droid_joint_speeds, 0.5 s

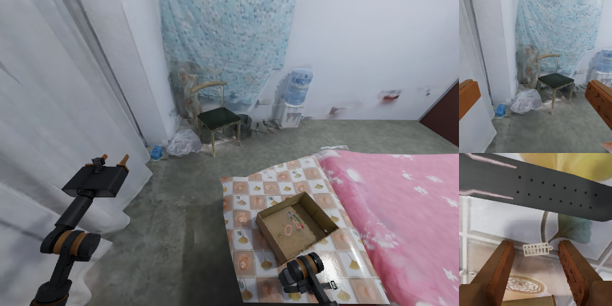R joints 114 -112 75 80 -21 -87 1, 341 -272 13, -1 0 -100, -28 96 0, 30. L joints -100 -93 107 -132 30 31 -19, 629 420 462, 100 -1 1, -1 -100 0, 72. Base. Camera 228 -1 875, 72 0 -69, 0 -100 0

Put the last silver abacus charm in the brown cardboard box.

[0.00, 0.00, 0.00, 0.00, 0.01, 0.00, 0.00, 0.74, 0.00, 0.00, 0.00, 0.00, 0.00, 0.00, 0.00, 0.00, 0.000, 0.000, 0.000]
